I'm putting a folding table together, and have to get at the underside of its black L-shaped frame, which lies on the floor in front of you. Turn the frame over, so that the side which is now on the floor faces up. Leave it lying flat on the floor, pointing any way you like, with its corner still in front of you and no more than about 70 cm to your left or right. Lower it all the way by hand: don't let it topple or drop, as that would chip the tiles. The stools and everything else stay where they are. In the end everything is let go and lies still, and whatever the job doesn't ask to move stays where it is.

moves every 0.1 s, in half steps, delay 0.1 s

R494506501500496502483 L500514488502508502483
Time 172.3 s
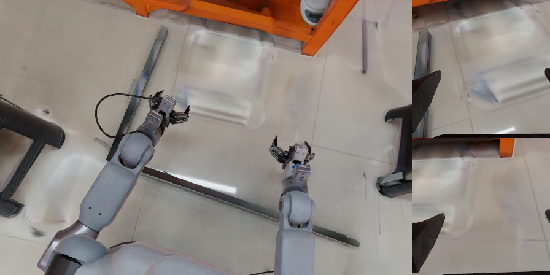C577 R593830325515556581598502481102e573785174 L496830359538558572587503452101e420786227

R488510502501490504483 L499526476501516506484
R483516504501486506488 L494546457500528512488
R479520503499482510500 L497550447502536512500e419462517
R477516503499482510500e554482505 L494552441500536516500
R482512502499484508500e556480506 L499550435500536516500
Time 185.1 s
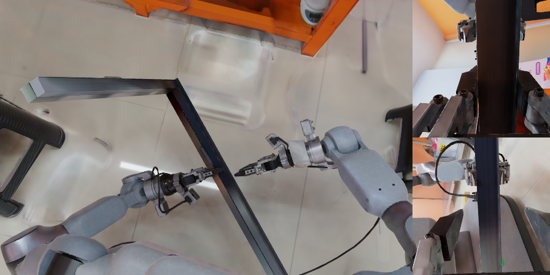C577 R538790288411540479533589531067e625703236 L531790292589460521533589531028e399776231

R470514484
R475510489
R473512492e485484524
R469512490e480478532
R479512489
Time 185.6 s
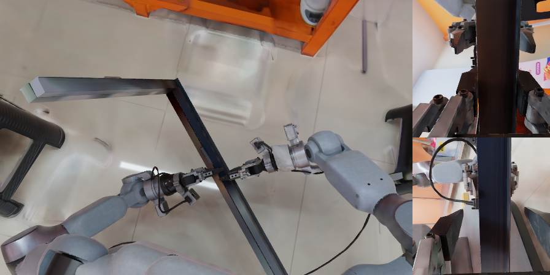C577 R529794286411541479533589533066e622700242 L531790292589460521533589531028e399776231

R485510492
R491504495
R489504494e481478522
R486504496e476474527
R489508490
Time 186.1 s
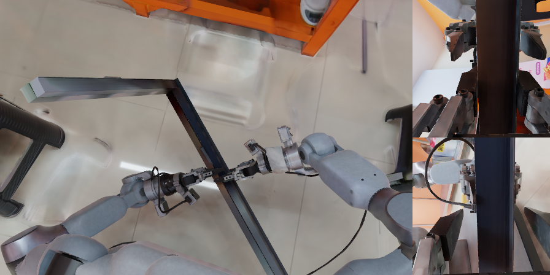C577 R525795285411541478533589533066e619698246 L531790292589460521533589531028e399776231

R489508492
R491504495
R495500495500500500460e488488513
R496500499500500500460e488486513
R500500498500498500460
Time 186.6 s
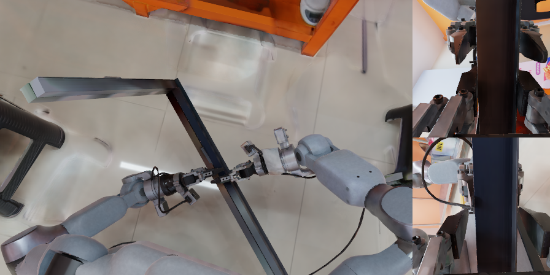C577 R523797284412542478534588532046e616696249 L531790292589460521533589531028e399776231

R500500498500500500464
R500502500500500500471
R500500500500500500471
R500500500500500500471
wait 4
L500500500500500500540
L500500500500500500540
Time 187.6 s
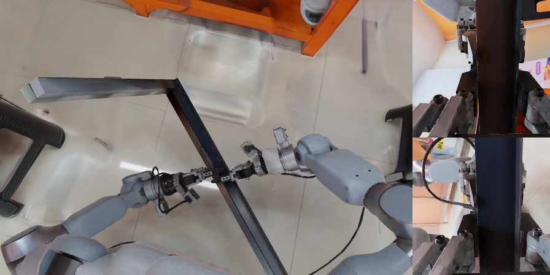C577 R523796284412542478534588532029e616695250 L531790292589459521533589532031e400776231

L500500500500500500540
R494492499 L500512502497500504526
R492486503 L500520500497500506513
R492486503 L498516498499500504505
R494490503 L498512498
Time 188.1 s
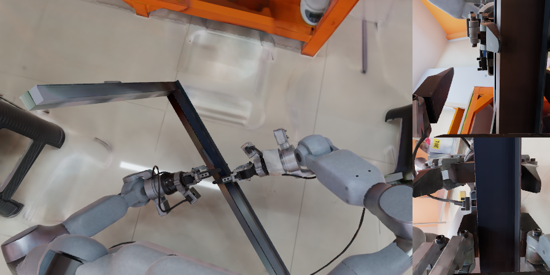C577 R524798283412543478535588532029e616695250 L532788292588458521534588532079e400776231

R496492501 L498508498
R498496502 L500504498
hold
L498502498
L494504497
L473514492
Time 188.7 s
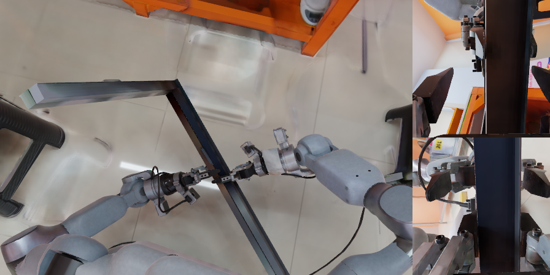C577 R523797283412542478534588532029e615695250 L531789292589459521533589532080e399775231

Re488484513 L455522490
R504504503502500498490e484484516 L441532488
R510514503 L435532489
R510518501501500496490 L449528491
R513526506501502494490 L449526491
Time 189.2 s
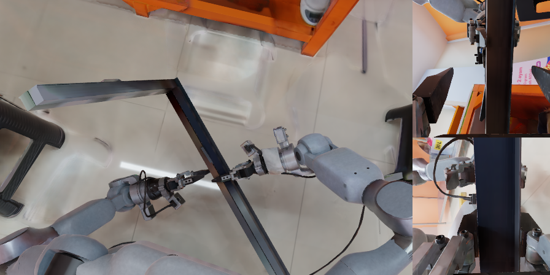C577 R524797284412542478534588533029e614694252 L519795288589459521534589532080e394772229

R517534510501502490490 L441526490
R524548517504502488490e483506518 L446528493
R528552520504500488490e481512522 L460522495
R533562525504502486490 L480510499
R537568527504502486490 L494504503
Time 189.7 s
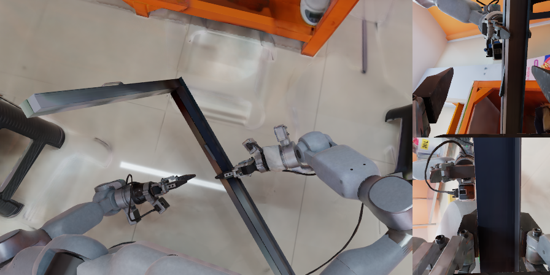C577 R528806288415549480541584535029e611695255 L508800286589459521534589532080e390769229

R526548516503502490490 L497498504
R526546518503502490490 L497498504
R529556524504502488490
R531558522504500486490
R534558521504500484490
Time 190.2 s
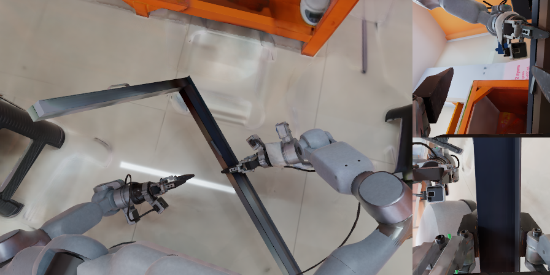C577 R534819294420557483549579537029e609701258 L507800286589459521533589532080e390768228

R533562527504502484490
R533558525504502484490
R535560523506502485490
R537562527506500483490
R535558525506500485490
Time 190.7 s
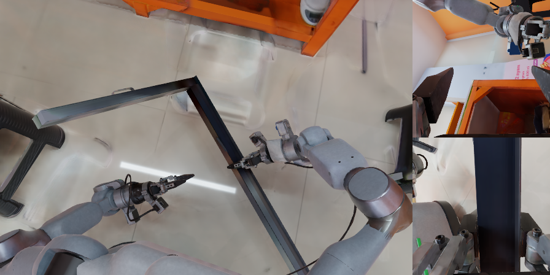C577 R541832300427567487558571539029e606707260 L507800286589459521533589532080e390768228

R535558523506500483490e491528505
R537562527506502483490
R527544522504502488490
R525542524506500489490
R528550528508500483490
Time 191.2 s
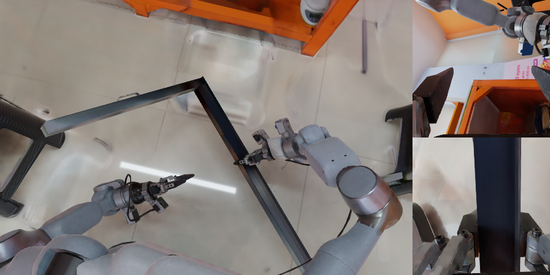C577 R548845305435576490567562541029e603713262 L507800286589459521533589532080e390768228

R535558527509500481490
R535554523506500483490e492532501
R533550523506500485490e494532499
R529546524506502485490
R531542526508502485490
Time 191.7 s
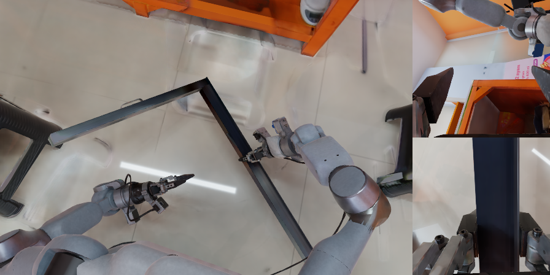C577 R555857311446584495575550544030e601720263 L507800286589459521533589532080e390768228

R529540526508500485490
R529540526508500485490
R531538526508500483490
R533536523506500483490
R533536523506498483490e494524497
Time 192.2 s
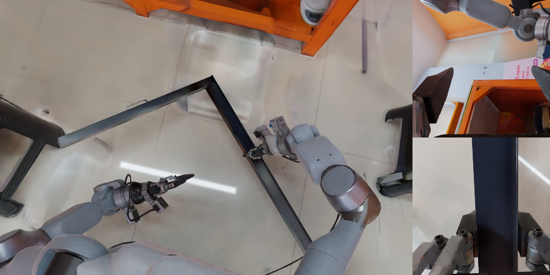C577 R561867316457590501581538545030e597725264 L507800286589459521533589532080e390768228

R533536523508498483490e497526495
R531534526508502485490
R531530526508502485490
R531530526508500483490
R527532524508500483490
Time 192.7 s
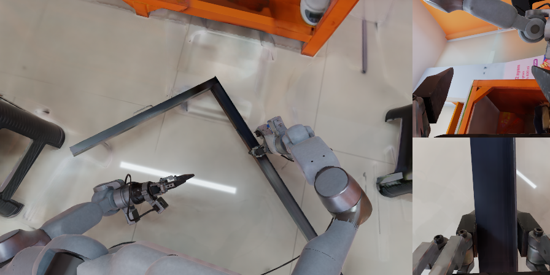C577 R568875321469595505585525547031e595730263 L507800286589459521533589532080e390768228

R527534522508498483490
R528532518508498485490e493528493
R528528518508498487490e495528491
R516516514505502493490
R516512514505500493490
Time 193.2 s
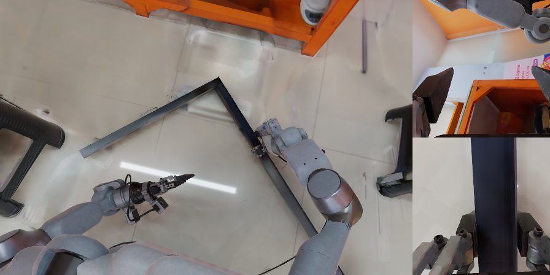C577 R572883323479597510587513548031e593736263 L507800286589459521533589532080e390768228

R514514516505500493490
R510512514505500493490
R511512512505498495490
R509512511505498495490
R509512511503498494490
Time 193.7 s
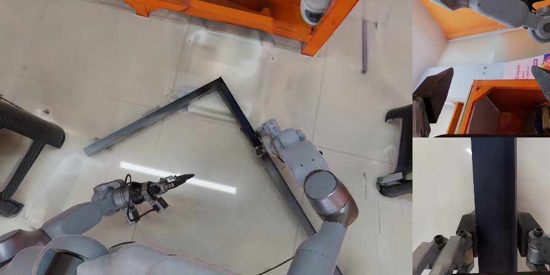C577 R574886325483598512588510547031e591739262 L507800286589459521533589532080e390768228

R509512509503498494490
R511514512505498495490e497520492
R511512508503498494490e499518490
R509506505
R510506501
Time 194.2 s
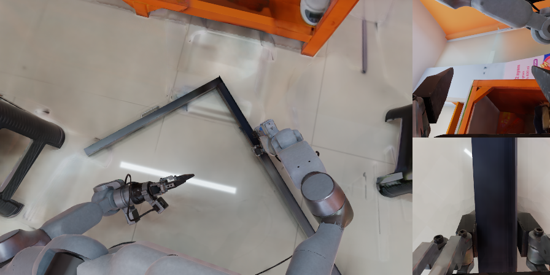C577 R573888326484598513587508548031e590742261 L507800286589459521533589532080e390768228

R512506502
R512506502
R512506502
R510506499
R510506499
R510506499
R510506499
R510506499
R510506499
R510506499
R510506499
R504504499502500498490
R500504500504500503490
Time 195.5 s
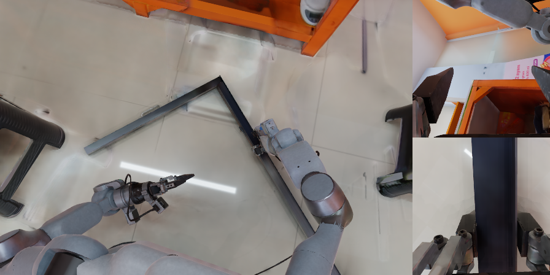C577 R573888326484598513588508548031e590742261 L507800286589459521533589532080e390768228

hold
R502504500
R502504500500500498540
R502504498500500498540
R504504499501498496540
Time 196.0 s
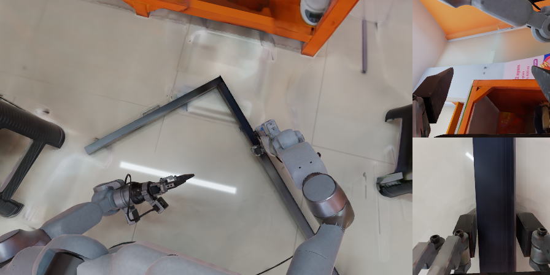C577 R573888327482597515588509547045e591743261 L507800286589459521533589532080e390768228

R507504495499498496525
R505502497498500498511
hold
hold
hold
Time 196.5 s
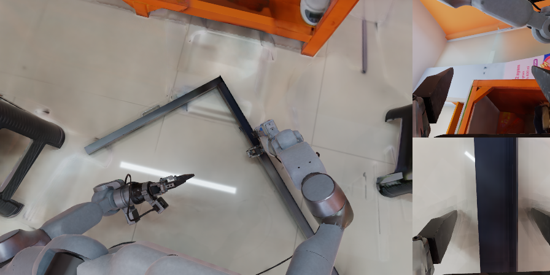C577 R573888326483598514588508547079e591742261 L507800286589459521533589532080e390768228

hold
R502498500
R502494500
R502472498
R507454495
R507426495
R503406492e567424483
R501396496e565420479
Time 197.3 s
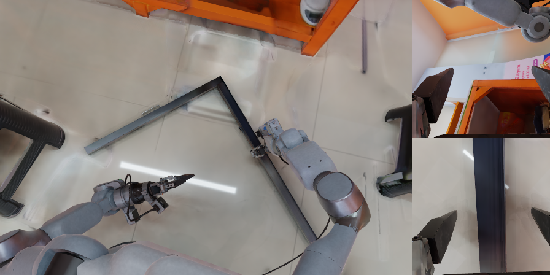C577 R576878324485598514588507547079e598732260 L507800286589459521533589532080e390768228

R498396498
R497412495
R499428496
R494460497
R496484501e499482504
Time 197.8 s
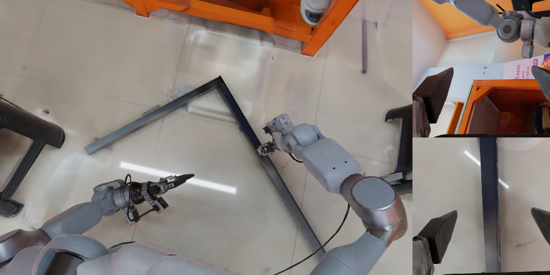C577 R578857323484598514588508547079e610716256 L507800286589459521533589532080e390768228

R496498499e495492505
hold
R496498501
R496498501
hold
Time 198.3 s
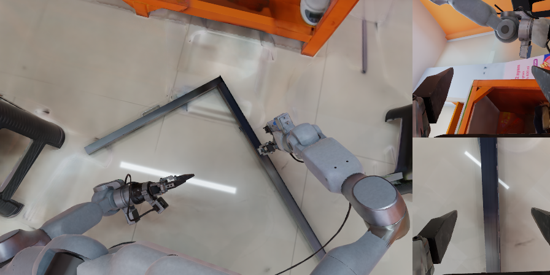C577 R578857323484598514588508547079e610715256 L507800286589459521533589532080e390768228

hold
hold
hold
hold
hold
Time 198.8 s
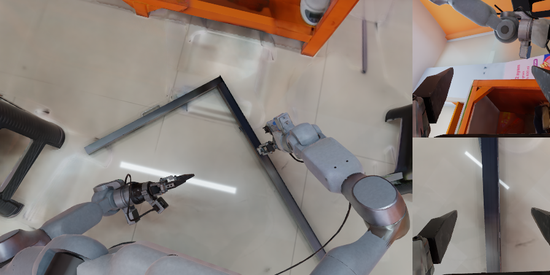C577 R577856323484598514588508547079e610714256 L507800286589459521533589532080e390768228

hold
hold
hold
hold
hold
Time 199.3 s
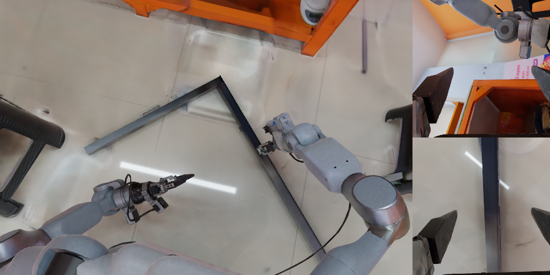C577 R577856323484598514588508547079e610714256 L507800286589459521533589532080e390768228

done
